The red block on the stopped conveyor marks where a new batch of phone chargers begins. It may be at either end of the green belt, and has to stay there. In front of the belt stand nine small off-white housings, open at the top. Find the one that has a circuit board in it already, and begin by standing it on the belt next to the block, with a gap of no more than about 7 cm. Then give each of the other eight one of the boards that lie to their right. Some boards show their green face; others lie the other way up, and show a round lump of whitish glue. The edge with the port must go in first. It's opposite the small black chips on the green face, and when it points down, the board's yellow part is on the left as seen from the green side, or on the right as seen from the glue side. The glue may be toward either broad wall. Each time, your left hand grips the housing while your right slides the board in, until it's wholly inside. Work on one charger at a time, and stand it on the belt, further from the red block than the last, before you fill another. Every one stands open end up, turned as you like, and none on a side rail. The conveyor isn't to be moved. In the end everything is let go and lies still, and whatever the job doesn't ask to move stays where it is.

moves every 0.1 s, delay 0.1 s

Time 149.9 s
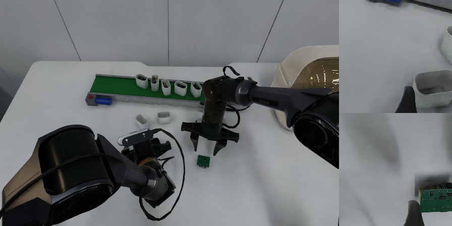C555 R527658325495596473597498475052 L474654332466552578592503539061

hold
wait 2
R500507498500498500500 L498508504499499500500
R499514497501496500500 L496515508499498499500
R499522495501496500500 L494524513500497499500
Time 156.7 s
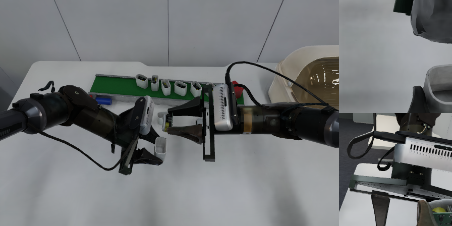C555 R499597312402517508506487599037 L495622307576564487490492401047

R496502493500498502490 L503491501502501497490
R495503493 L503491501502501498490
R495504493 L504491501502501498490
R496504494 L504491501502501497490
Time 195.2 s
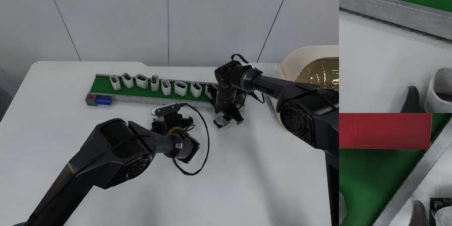C555 R548665363511599505549499413046 L493666363469553579594503535056

R503512495497501500500 L503503501
R503512495497501500460 L503503500499501499460
R504512495497500500460 L503503500499501499460
R502511496497500501468 L504503500499501499460
R501511496497500501487 L504503500499501499460
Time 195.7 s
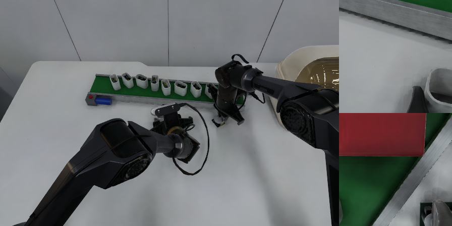C555 R549666362511599504549498413006 L493666363469553579594503535048

R501511496 L503503500499501499460
R501511496 L503503500
R501510496 L504503500
R501501496 L503493500500502500490
R501491496 L504482500
R500475496500498500500 L503463500500505503490
R500460496502496500500 L503447499500507505490
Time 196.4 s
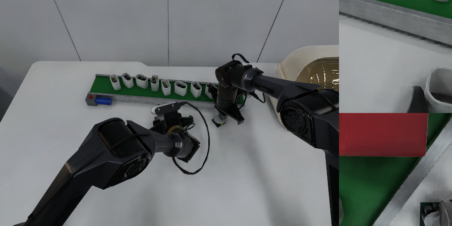C555 R549664362511599504549498413000 L494663363469553579594503534048

R497459496507490500500 L505451495497513504490
R496466493510485499500 L507461491493517503490
R495476491512481498500 L510477486490521500490
R494481493514480498500 L512486483489523499490
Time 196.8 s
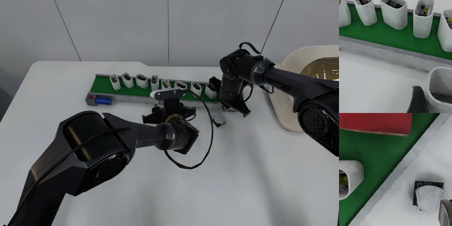C555 R548650361510599514558506418000 L495647362479554581598507521048

R493483492514480498500 L512491480489524497490
R492484491514479498500 L513491479489524497490
R491484491514479499500 L514491477490525496490
R491484492514479499500 L515492476491525496490
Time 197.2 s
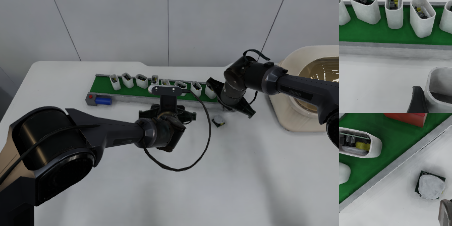C555 R545644358506595531574517435000 L498643356500564577600504496048

R491484492514479500500 L515493474492525495490
R491484492514479500500 L515493473492525495490
R490484493514479500500 L516492472493526495490
R490484493515480501500 L516491472494526494490
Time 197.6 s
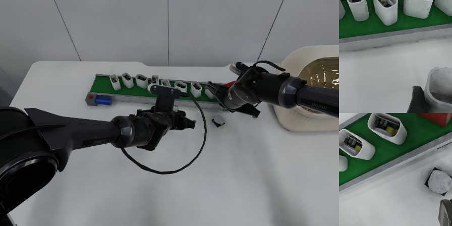C555 R543637356496588546586527456000 L502640348522570568596497471048

R489483492515480501500 L516490471494526493490
R488483492515480501500 L516489470495526493490
R488482491515479501500 L516488470496526492490
R487482490515479501500 L516487469497526492490
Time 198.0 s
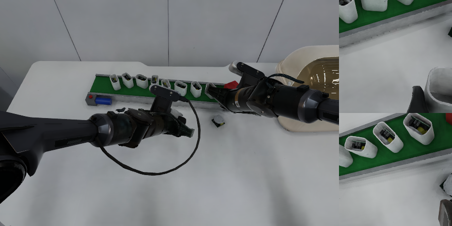C555 R539631354482579559592535481000 L506637340543572555585489448048

R487481489516480501500 L516486469497526491490
R488481489516480502500 L516486468497525490490
R488481487515481503500 L516486467498525490490
R487481486515481503500 L516485466499526490490
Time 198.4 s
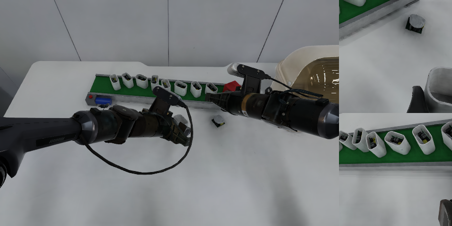C555 R534624350466567566592538509000 L510633332562568539567480429048

R487481484515482503500 L515484466499526489490
R487481483516482503500 L514483466499525488490
R487480482516482504500 L513482466499525488490
R487480482515482504500 L512482466499525487490
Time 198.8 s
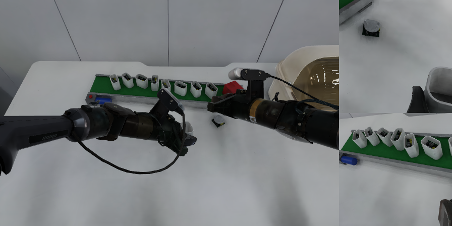C555 R529617344448554566585538535000 L514629323576561520544473414048

R486480480515481503500 L510481466499525487490
R485480479515481503500 L509480467499524486490
R485480478515481504500 L507480470499523486490
R486479478515481504500 L505480472499522485490
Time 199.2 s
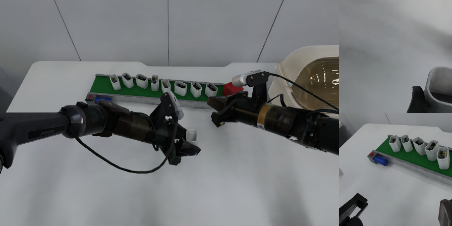C555 R524610338432541561574535558000 L516624313586551500518468407048

R486479478515481504500 L503482477500518487490
R487479479515481505500 L502484482500514489490
R488480479515481505500 L502489488500509492490
R489480479515481505500 L502492493499505495490
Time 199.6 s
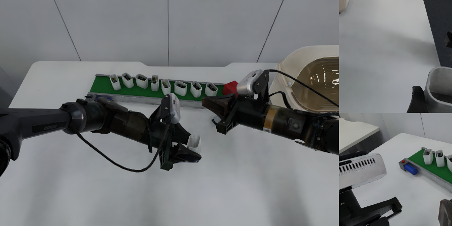C555 R519602331418527551557527578000 L517620307590541485499468405048

R490483476515481505500 L502495496499503496490
R492485475514481505500 L502495497499503497490
R495491483509487504500 L502495497499503497490
R496500485505491503500 L502495497499502497490
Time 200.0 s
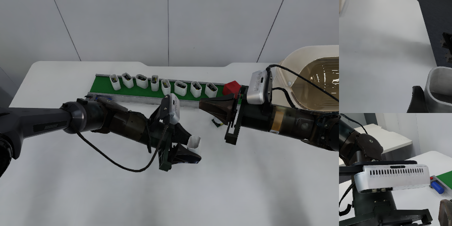C555 R516595323407514535537516591000 L517619307590540483497468405048

R496506486503494502500 L502495496499502497490
R496509486503496502500 L501495496498502497490
R496509487502497502500 L502495496498502497490
R497507492 L502495496499502497490
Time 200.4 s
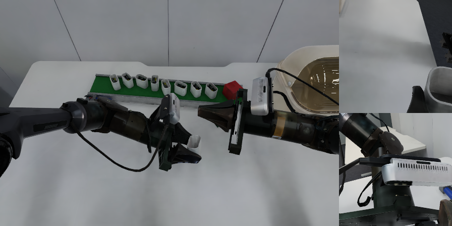C555 R515595318405511529530511595000 L517619307590540483497468405048

R497506495 L502496496499502497490
R498507496 L502496496499502497490
R498508496 L502495497499502497490
R498508496 L502495497498502497490
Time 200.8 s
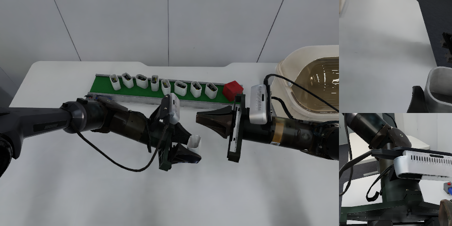C555 R514597315404510527528510595000 L517619307590540483496468405048

R497508496 L502496496498502497490
R498506498 L502495496498502497490
R499505500 L502495496498502497490
R500504502 L502495496498502497490
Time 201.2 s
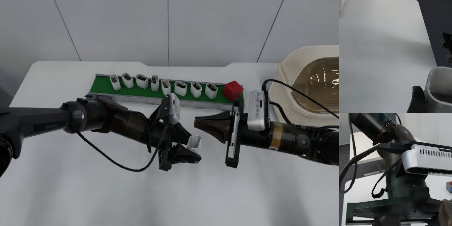C555 R513598313404510527528510595000 L517619307590540483496468405048

R501504502 L502496496498502497490
R501504502 L502495497498502497490
R501504502 L501496498
R501504502 L501496498
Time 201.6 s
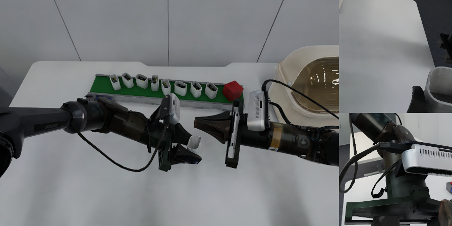C555 R513598313404510527528510595000 L517619306590539482495467406048

R501504502 L501497499
R500503502 L502497499
R500501502 L502497498
L502497498
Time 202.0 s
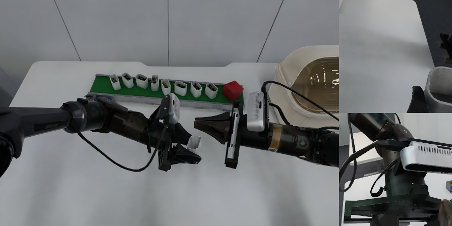C555 R513599313404510528529511595000 L517619306590539482495467406048

L502496499
L501496499
L501496499
L502496498
L502496498
L502497498
L501496499
